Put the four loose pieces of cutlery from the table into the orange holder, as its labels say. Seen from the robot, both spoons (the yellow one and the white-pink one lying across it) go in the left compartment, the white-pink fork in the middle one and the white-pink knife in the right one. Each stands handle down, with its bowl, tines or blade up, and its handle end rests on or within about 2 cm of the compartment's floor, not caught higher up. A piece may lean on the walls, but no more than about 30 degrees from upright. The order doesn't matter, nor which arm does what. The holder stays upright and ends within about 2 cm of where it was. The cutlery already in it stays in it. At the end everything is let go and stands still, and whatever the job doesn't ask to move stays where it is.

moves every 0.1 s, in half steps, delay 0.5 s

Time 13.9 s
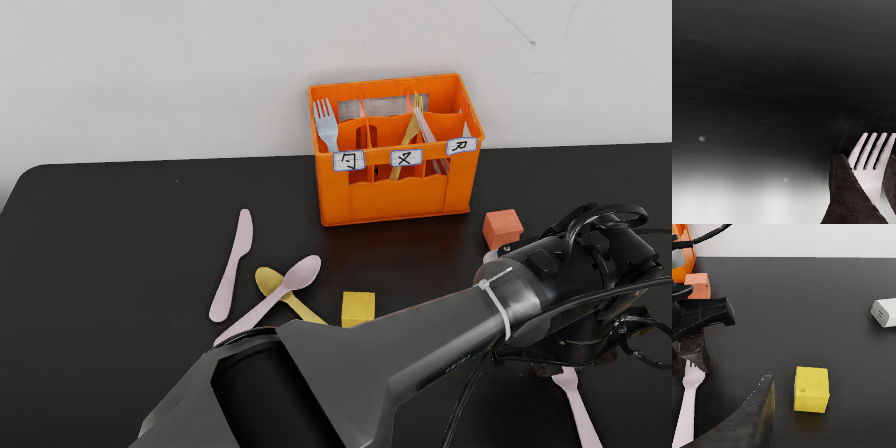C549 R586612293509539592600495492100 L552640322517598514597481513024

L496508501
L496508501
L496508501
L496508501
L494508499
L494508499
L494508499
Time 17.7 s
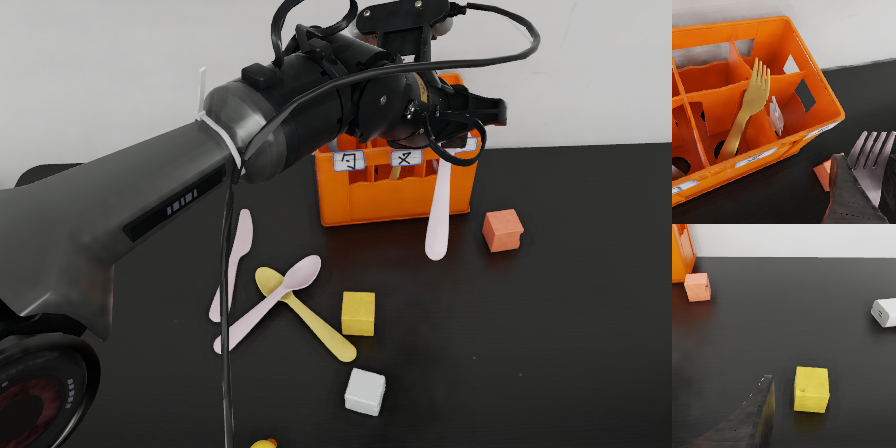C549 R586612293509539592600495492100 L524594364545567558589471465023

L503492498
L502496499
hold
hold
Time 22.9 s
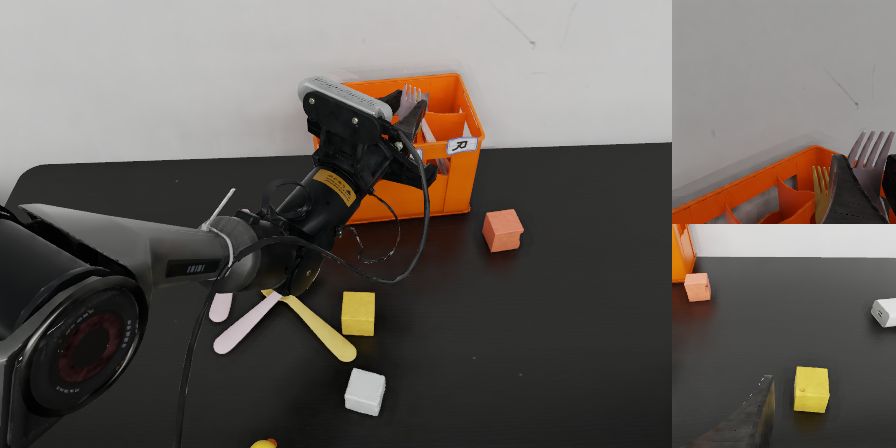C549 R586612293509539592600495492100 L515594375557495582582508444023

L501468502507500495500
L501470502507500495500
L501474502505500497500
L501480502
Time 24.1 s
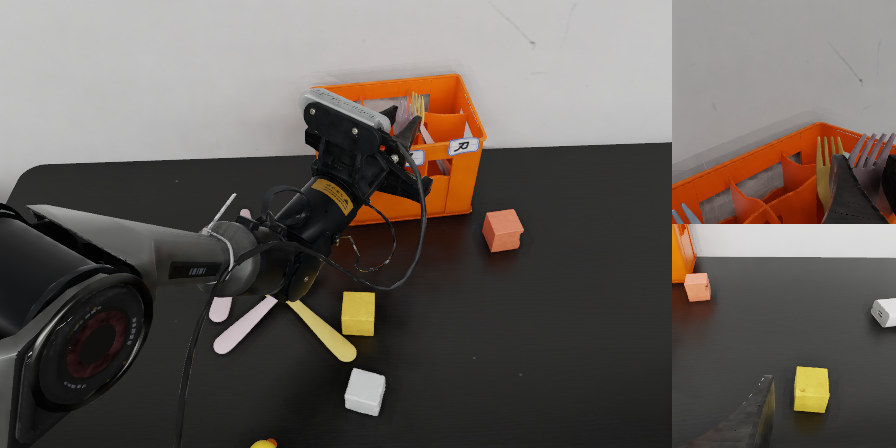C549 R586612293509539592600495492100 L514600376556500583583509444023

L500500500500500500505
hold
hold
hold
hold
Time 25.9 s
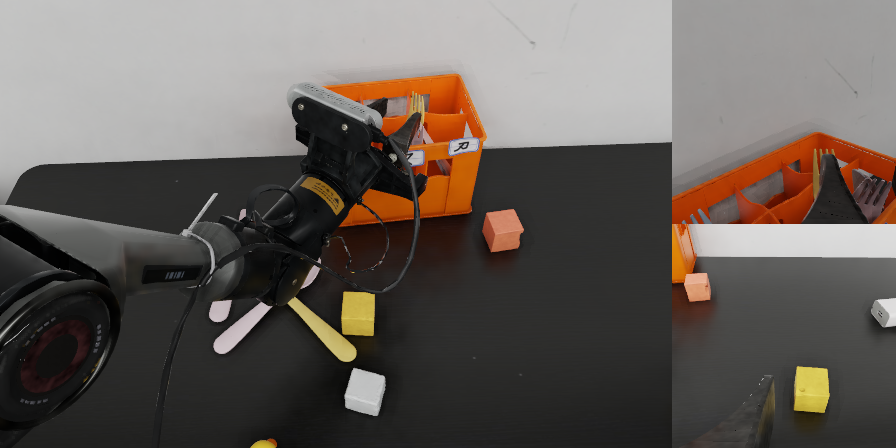C549 R586612293509539592600495492100 L511594371556499583582509444034

L444554493445482516508
L442552497447482515508
L440548498449482514510
L437548497450482515507
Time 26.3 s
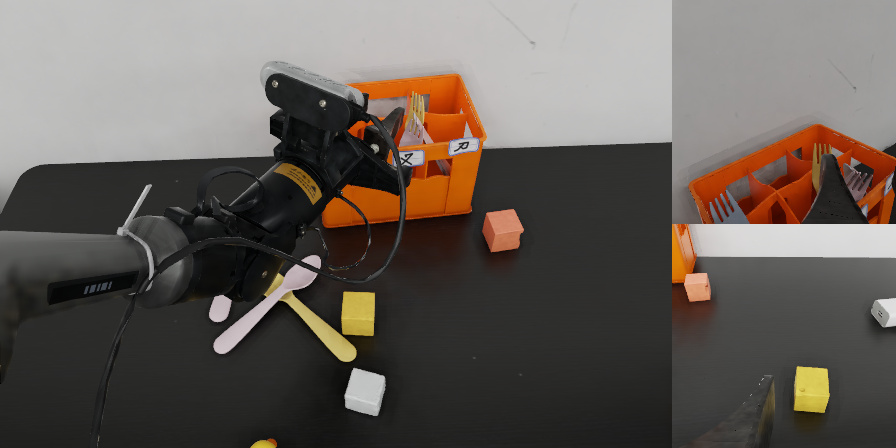C549 R586612293509539592600495492100 L506589366553513584584505446034

L435550494450482515509
L434550492451482514506
L435552491451480514509
L435552491451480514507
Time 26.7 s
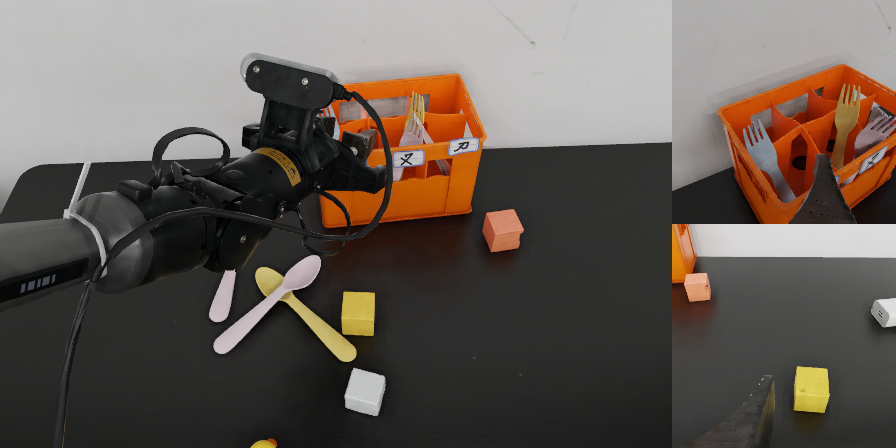C549 R586612293509539592600495492100 L498596365544540581588498453043

L435558491450480515509
L434566490447482518506
L435572487447482518508
L436572486447482518506
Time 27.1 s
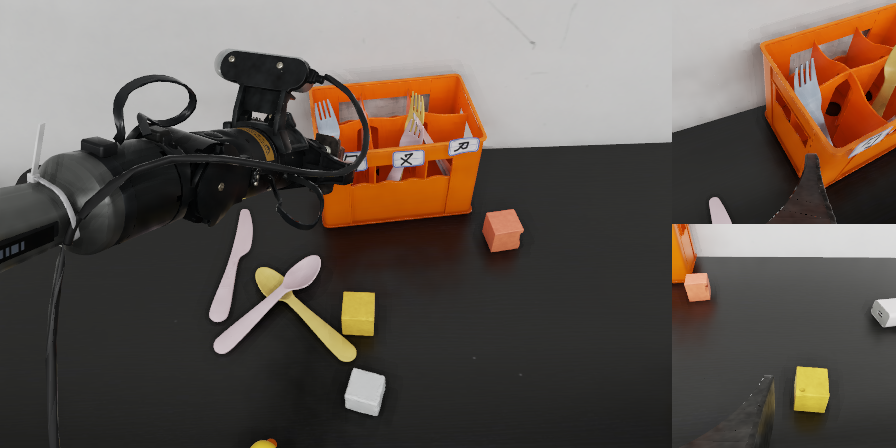C549 R586612293509539592600495492100 L489602365533560573592496461052

L441570485448482516505
L448566485453484516500
L458556485462488512500
L465550485468490510500
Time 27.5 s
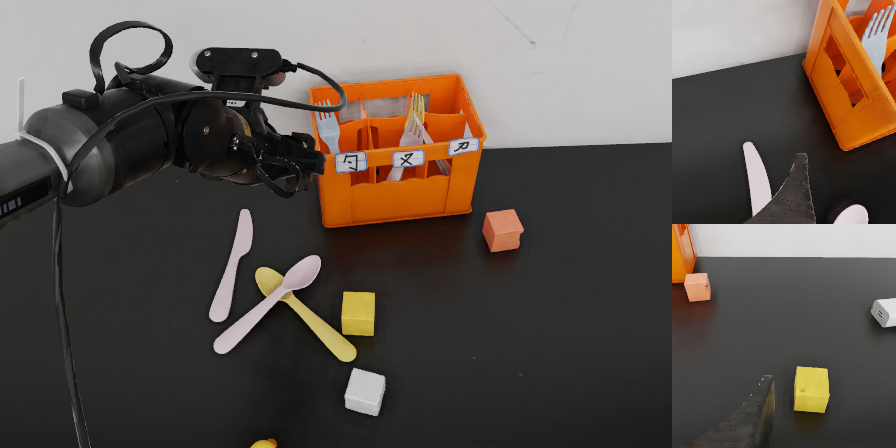C549 R586612293509539592600495492100 L478608365520580557596494474065

L472544488472492509500
L478540489474492508500
L480536489477494509500
L480534489479494508500
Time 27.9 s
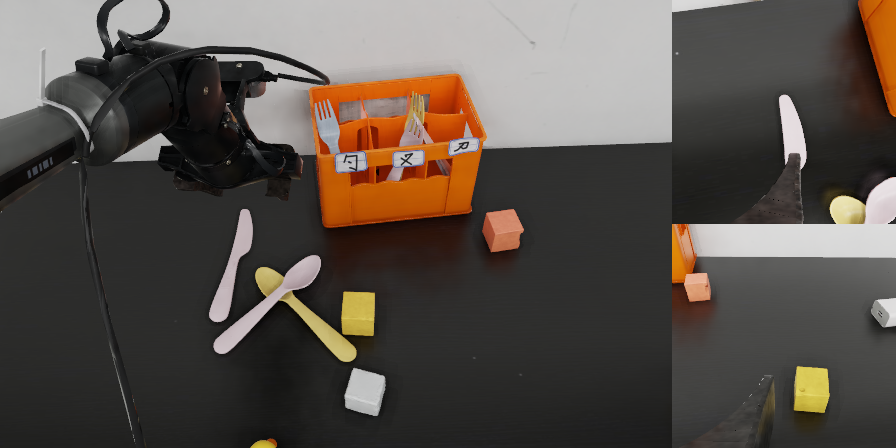C549 R586612293509539592600495492100 L470616364509592537599496485070

L485528489483496504500
L485528489483496504500
L485530489483496504500
L485530489482494505500
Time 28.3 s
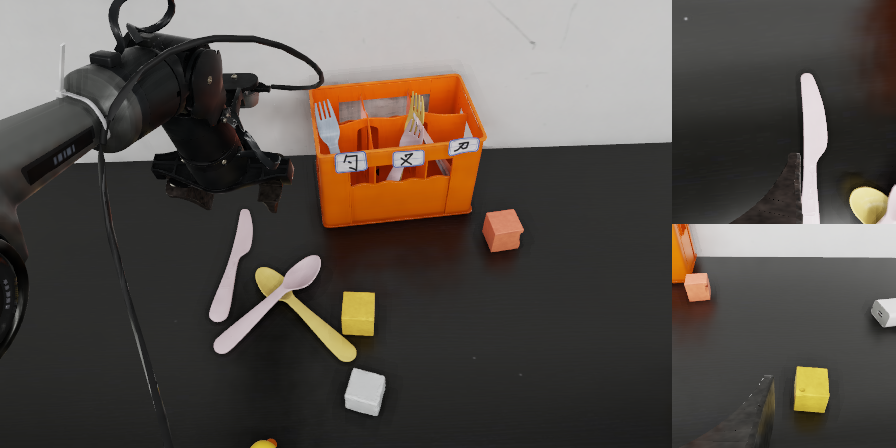C549 R586612293509539592600495492100 L466621364505596526599498489070

L489526488486496505500
L492522488488498504500
L493518490492500503500
L493516490492500503500
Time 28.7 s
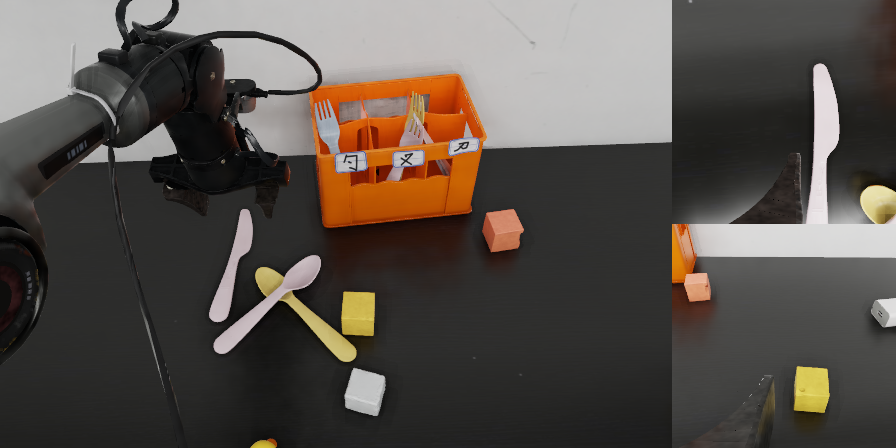C549 R586612293509539592600495492100 L465623364502598521600500491070

L493516490492500503500
L493516490492500503500
L494514492494500502500
L494510495
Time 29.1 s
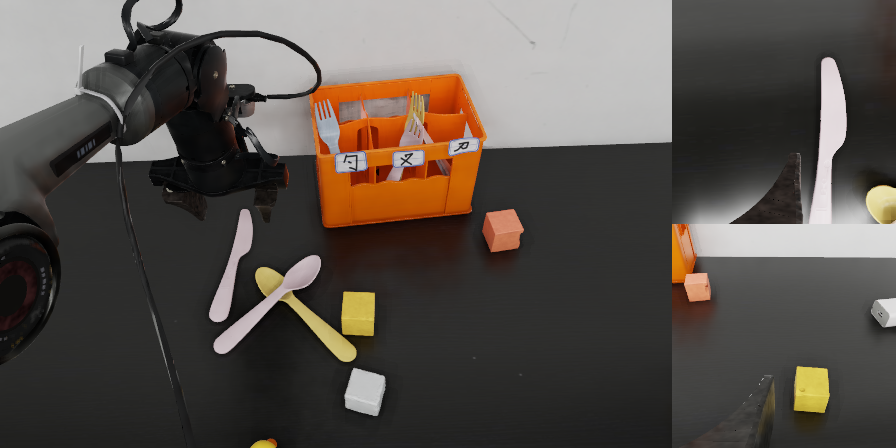C549 R586612293509539592600495492100 L464625364501599517600500493070

L496504498
L498502497
L501502497
hold
hold
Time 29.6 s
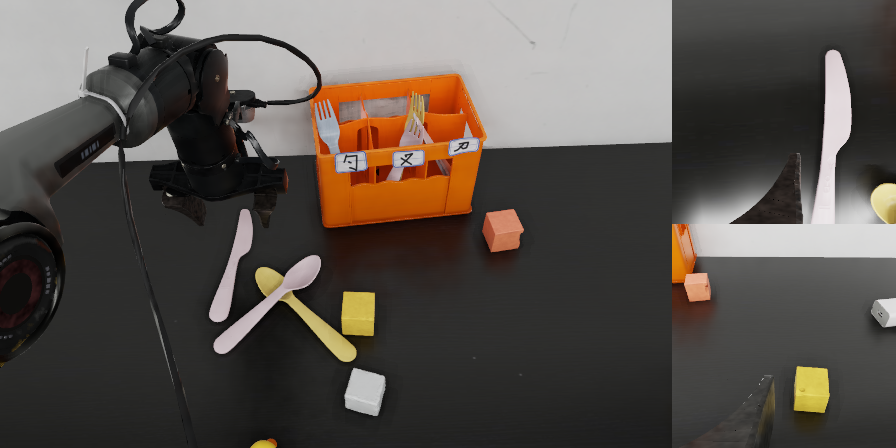C549 R586612293509539592600495492100 L463627363500599515600501493070

L502510506498500501495
L500518514496498501495
L503534529496498501492
L502540538496496501492
L501534533497498499492
L501530526497498499492
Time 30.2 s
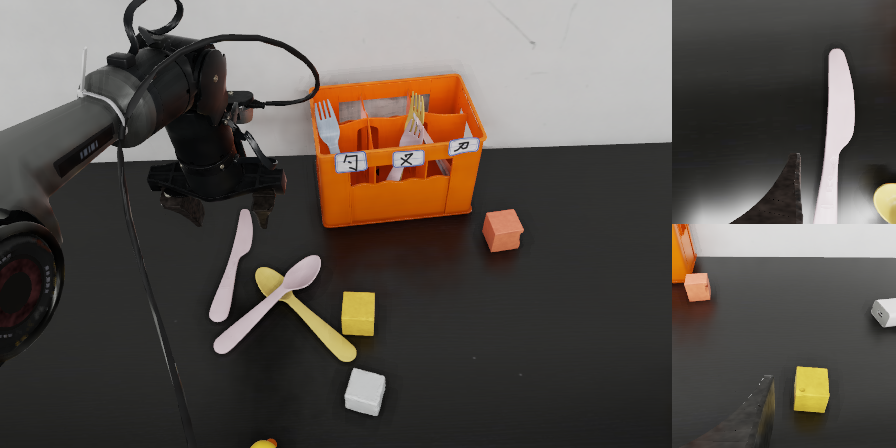C549 R586612293509539592600495492100 L463627363500599514600501494070

L502524520499498498492
L503522518499498498492
L502514513502498499492
L502512510502500499492
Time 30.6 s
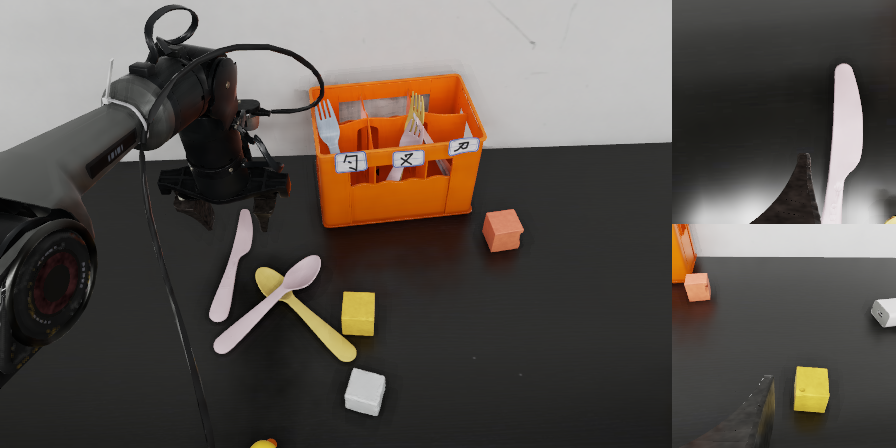C549 R586612293509539592600495492100 L463633366499599511600502494059

L503510508502500499492
L504512509503500498493
L504512512
L504510512
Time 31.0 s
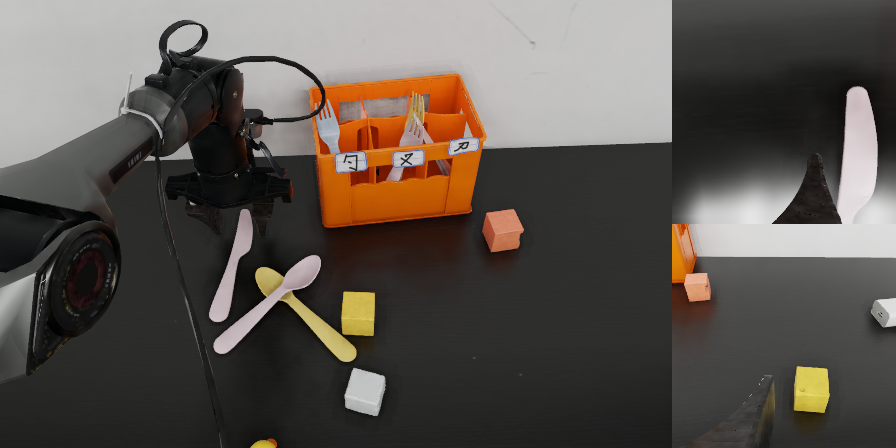C549 R586612293509539592600495492100 L463638369498600509600502495049

L503514508
L502512506
L501512504
L501512502500500500495
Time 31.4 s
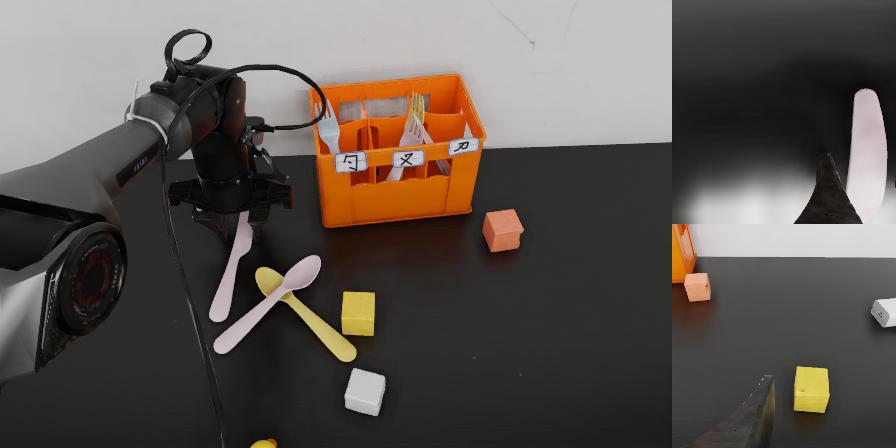C549 R586612293509539592600495492100 L463641369498600508600503495037

L501512502500500500495
L501512502499498498492
L500512500499500498492
L500510500500500500492
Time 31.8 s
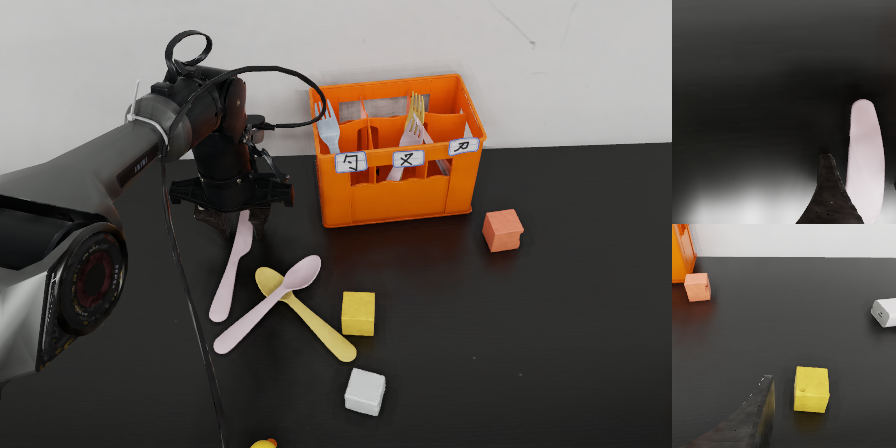C549 R586612293509539592600495492100 L463641370498600510600502495037

L497510499498500501492
L496510498498500501492
L495510496498500501492
L495508496498500501495
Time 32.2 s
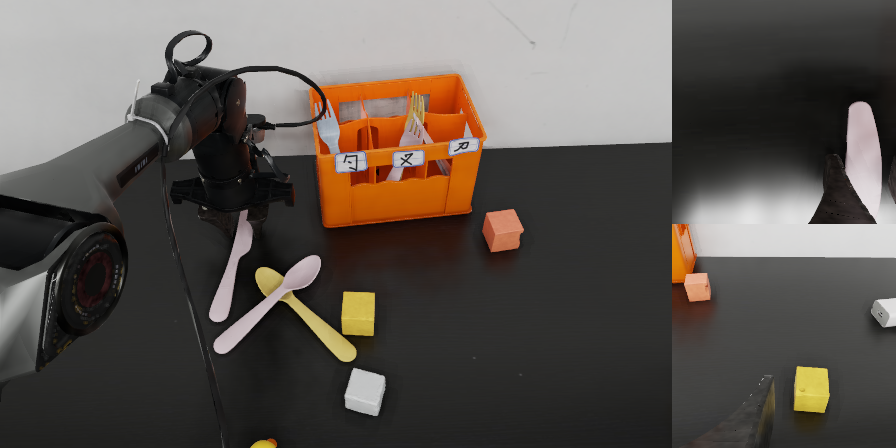C549 R586612293509539592600495492100 L463641371499599510600501495028

L495508496498500501495
L495510496498500501506
L495510496
L495508496
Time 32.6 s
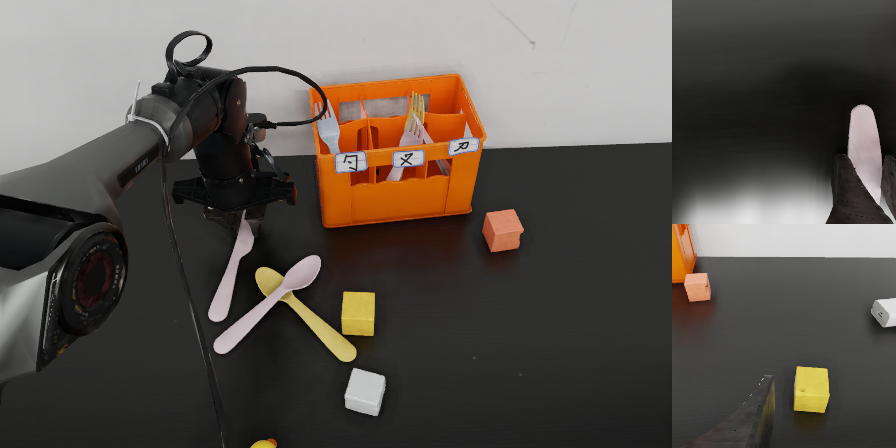C549 R586612293509539592600495492100 L464641371500599511600501495021

L495508496
L495508496
L495508496
L495508496
L495508496
L495508496
L497508495
L495508496
L495508496
L495508496
L496498498
L497488499
L499462503504500499500
L502434503509502496500
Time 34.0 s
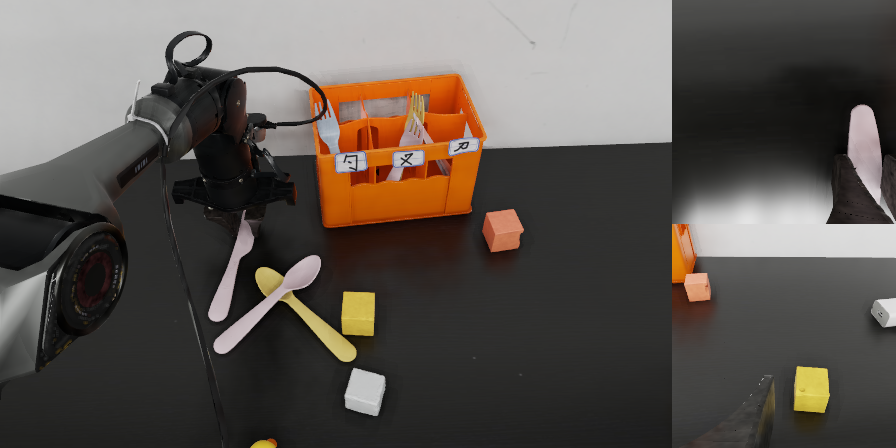C549 R586612293509539592600495492100 L464641371500599511600501495021

L514404495520506491500
L526374489530510484500
L544356479543514478500
L560354471548516471500
L566364462550516470500
L572374460547516470500
L569386467544516472500
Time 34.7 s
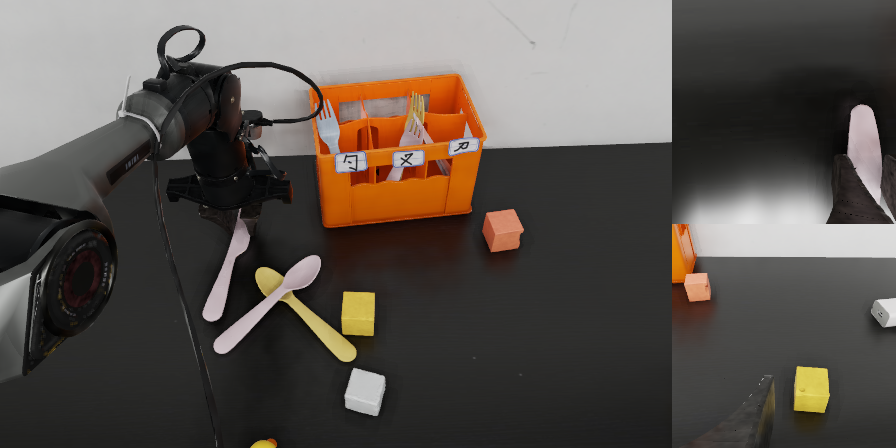C549 R586612293509539592600495492100 L463637369501599513600500494021

L564394477541514474500
L560404488540512477500
L558408496537512477500
L558410506536512478500
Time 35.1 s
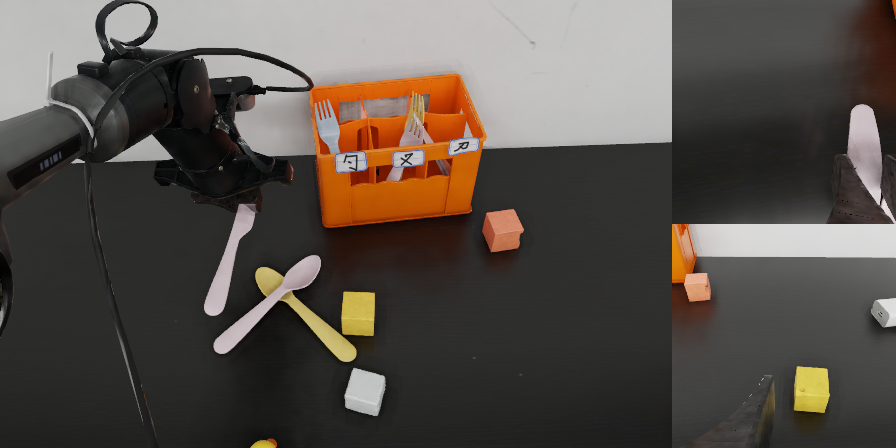C549 R586612293509539592600495492100 L469620364514593533599490487021

L557412512534512479500
L556412515532510480500
L554414514532508480500
L544422511527506483500
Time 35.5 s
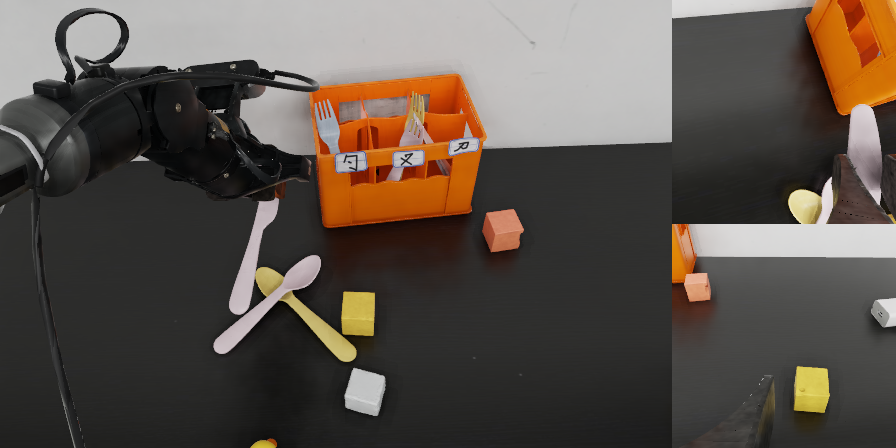C549 R586612293509539592600495492100 L477609360527584548596482477021

L537428508523506487500
L524438503518504490500
L517446500514502493500
L514448500513502494500
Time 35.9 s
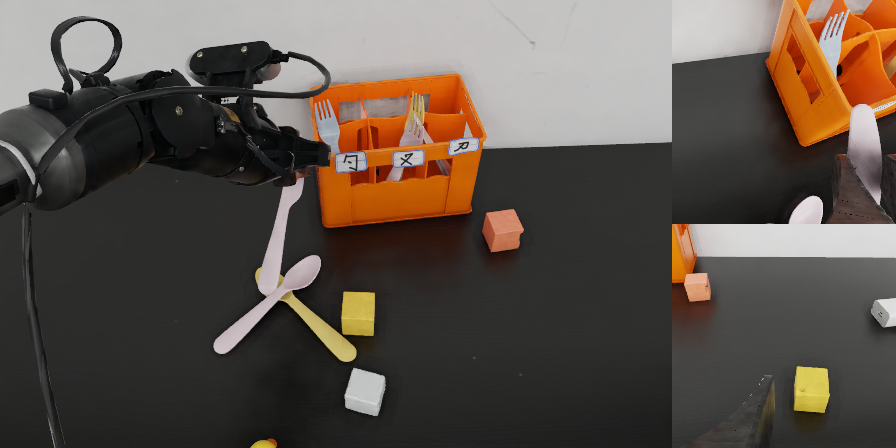C549 R586612293509539592600495492100 L485602362537573557593477470021

L512450496510502493500
L514452495508502494500
L512452496508502494500
L510460498507502495500
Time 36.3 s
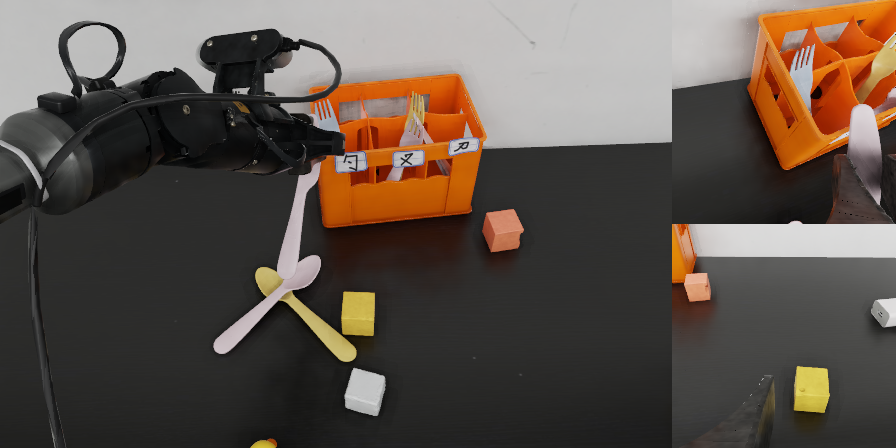C549 R586612293509539592600495492100 L488599363541568561591476466021

L507472500505502497500
L504484499
L503494498
L502498499
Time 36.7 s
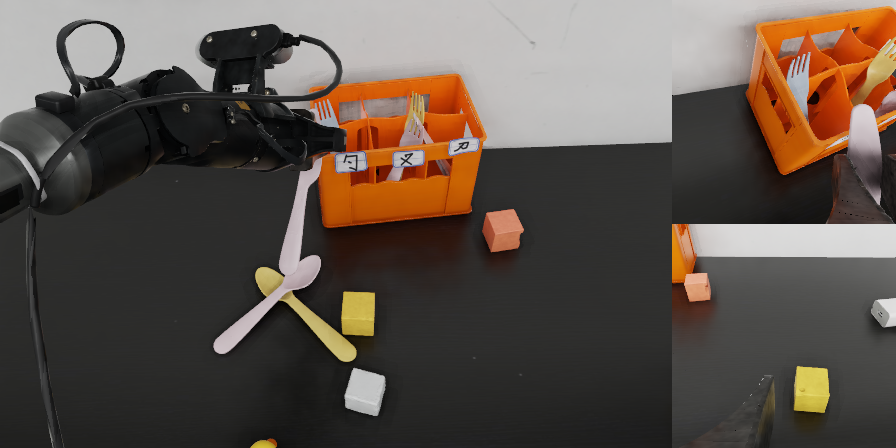C549 R586612293509539592600495492100 L489597363541566562591476466021

hold
hold
hold
hold
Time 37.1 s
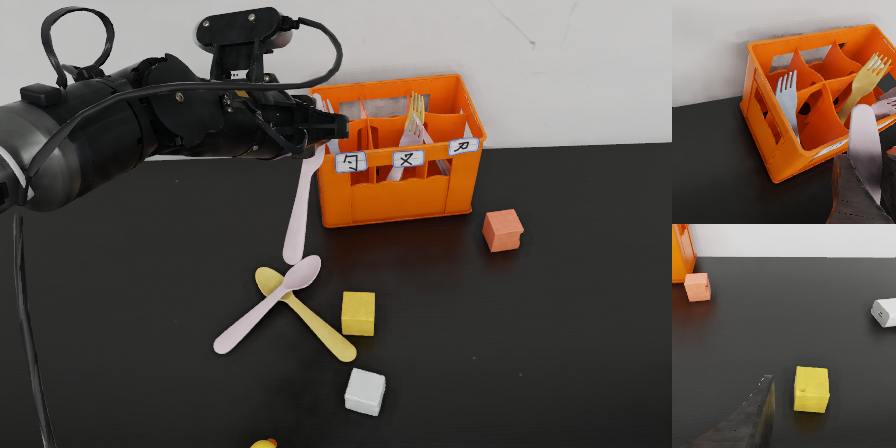C549 R586612293509539592600495492100 L490593363543564564590475465021

L508498504504500499500
L513494508506500498500
L529486517514502495500
L540480526520502494500
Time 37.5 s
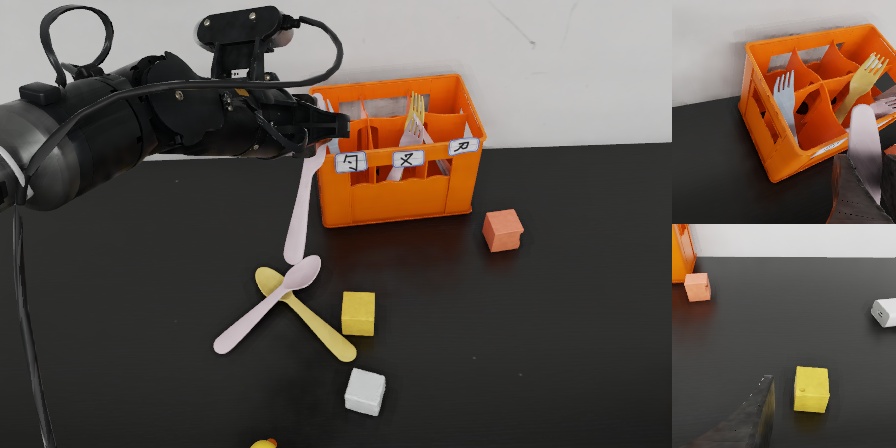C549 R586612293509539592600495492100 L490593363543564564590475464021

L550478531524500493500
L552480532524498493500
L552480530523498494500
L551478528523498494500
L549478525524498496500
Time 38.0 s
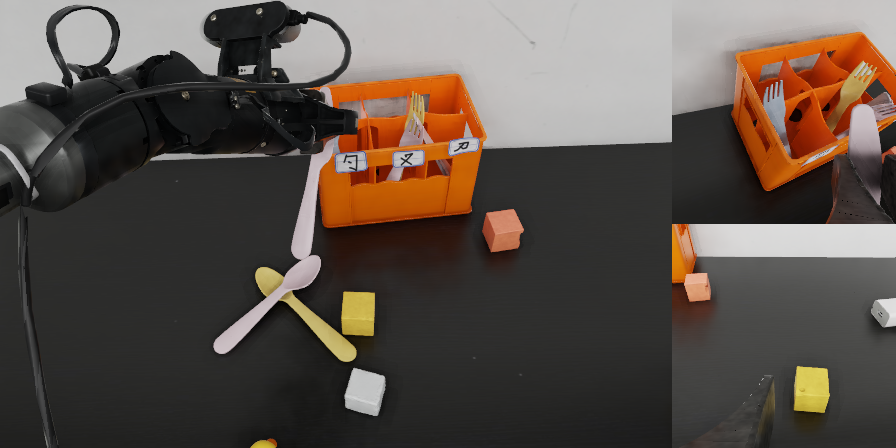C549 R586612293509539592600495492100 L493590364545560566589475462021

L549478522524496496500
L547478519524496496500
L546478517524496496500
L543476516524494496500
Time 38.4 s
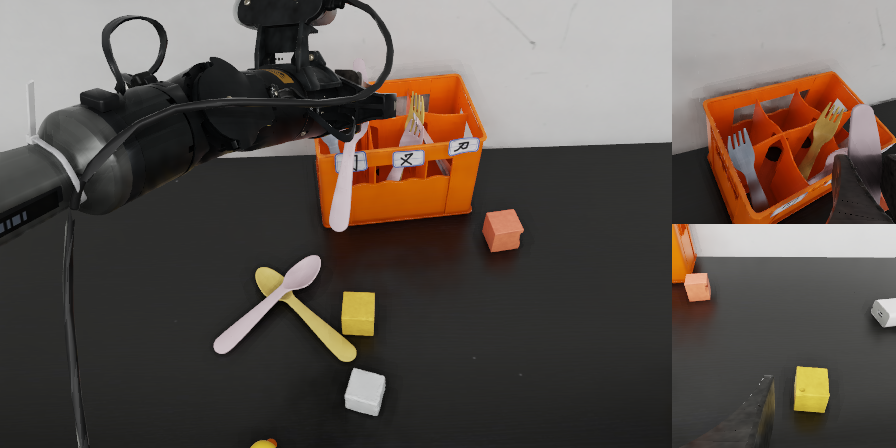C549 R586612293509539592600495492100 L502585368548549573588477458021

L542476515522494497500
L539476514522492497500
L539478514522492497500
L536480514520490498500
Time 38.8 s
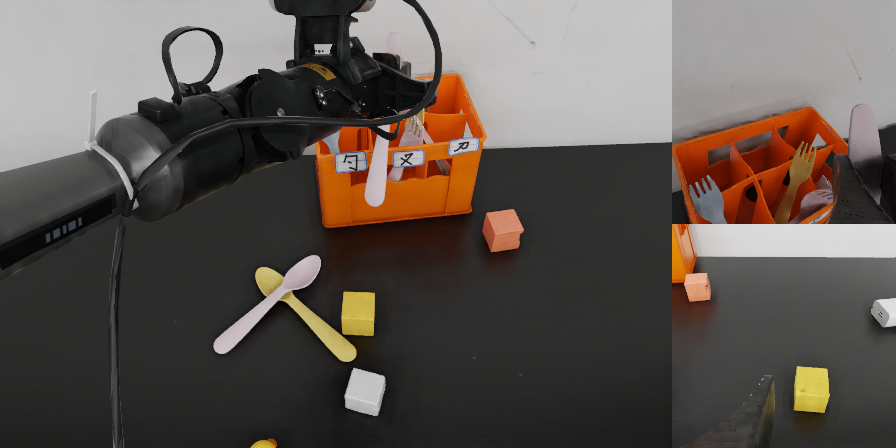C549 R586612293509539592600495492100 L511580370549537579587480455021

L535480515520490498500
L532482514519490499500
L529482517519490499500
L529484517519488499500
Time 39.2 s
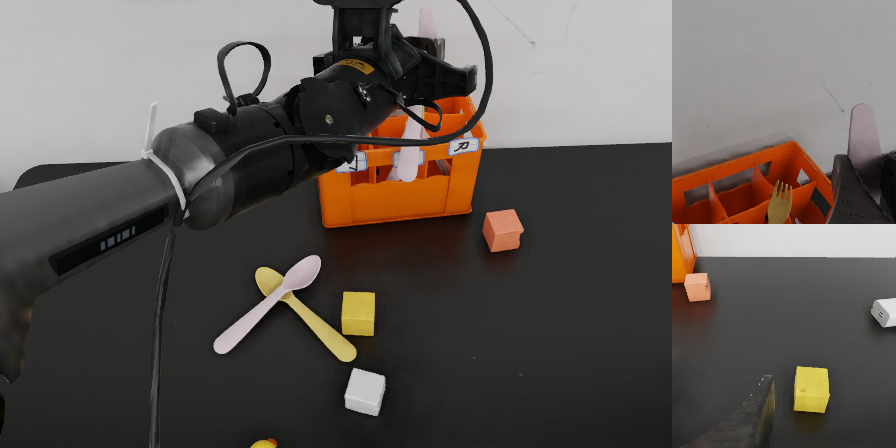C549 R586612293509539592600495492100 L517575371549527583587483455021

L527486518517488500500
L524488517517486500500
L523490516516486501500
L521492517517486503500
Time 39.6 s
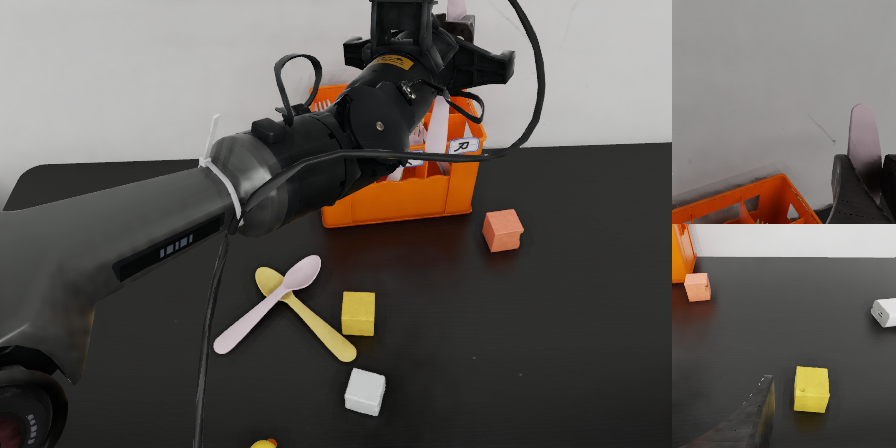C549 R586612293509539592600495492100 L524570373546516588589486456021

L519494516517486503500
L516498516514484503500
L513498515514484503500
L511504512514482503500
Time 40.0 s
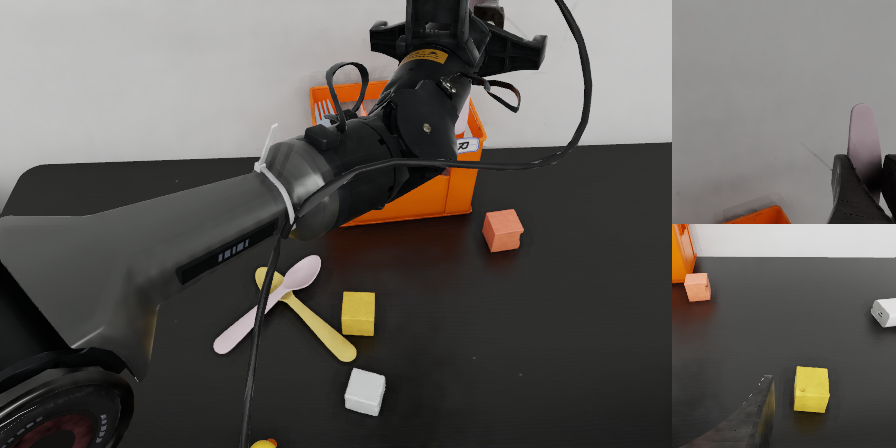C549 R586612293509539592600495492100 L529566375540506591591490461021

L507506510514482503500
L502524506509484503500
L499540506508486504500
L496564505502490503500
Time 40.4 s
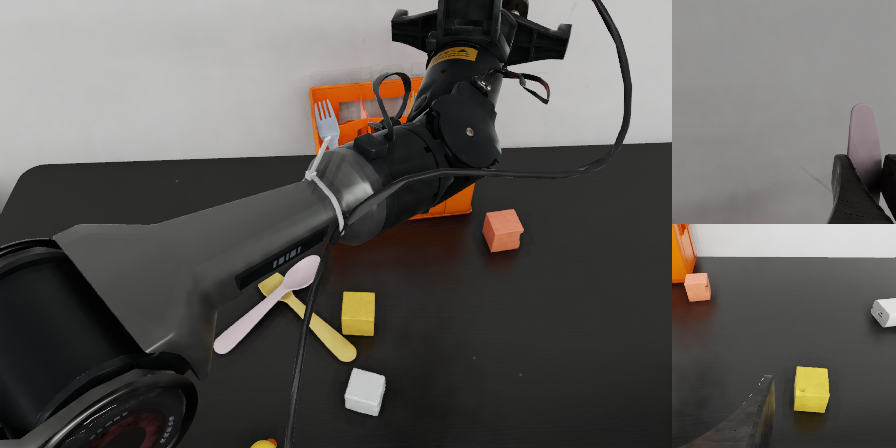C549 R586612293509539592600495492100 L532563377535498594594493465021

L496582505498494504500
L497598502493498505500
L499608503492500506500
L499584503495500503500
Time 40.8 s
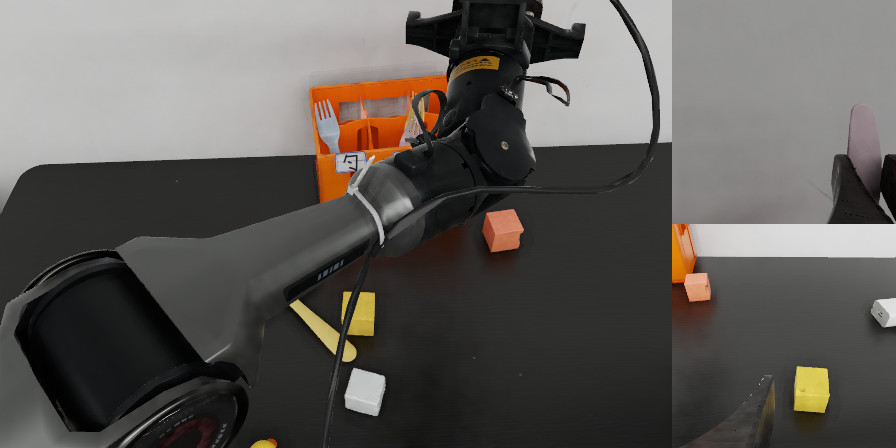C549 R586612293509539592600495492100 L534563379526491596596496474021

L498580501495500503500
L497576502496500505500
L494574502
L495570503496500505500
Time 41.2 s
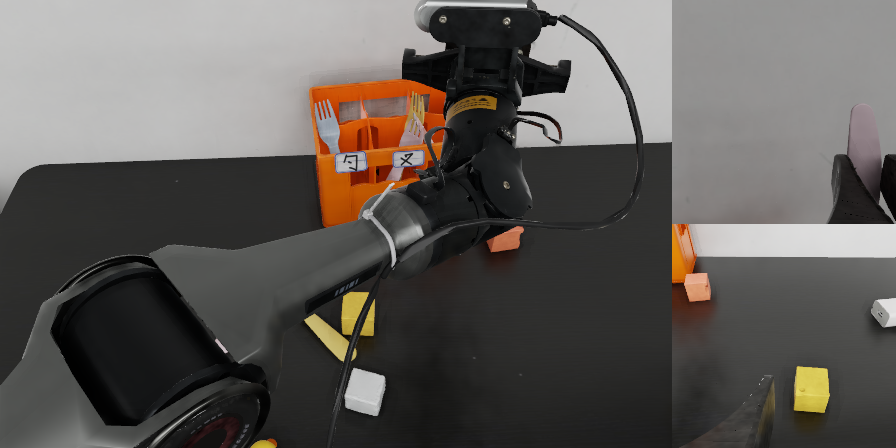C549 R586612293509539592600495492100 L533572379522492597597497477021

L494562502
L494554502497500502500
L494546502
L494542502
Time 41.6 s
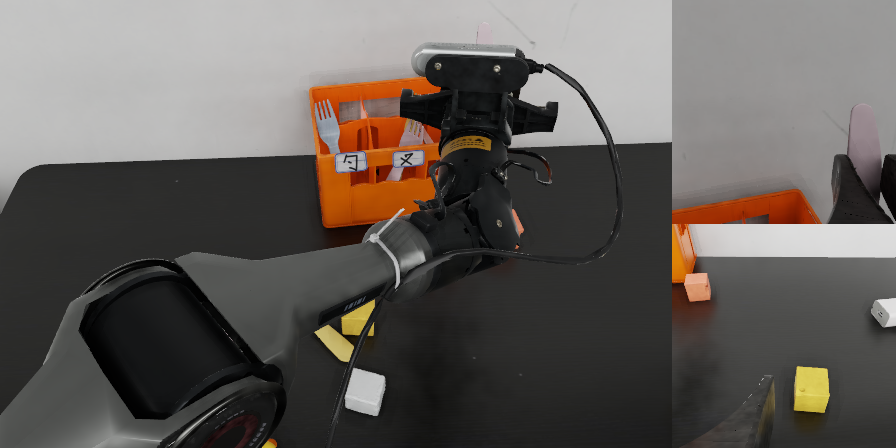C549 R586612293509539592600495492100 L533584379523496597597497477021

L496536501498500504500
L496536501
L496538501
L496540501
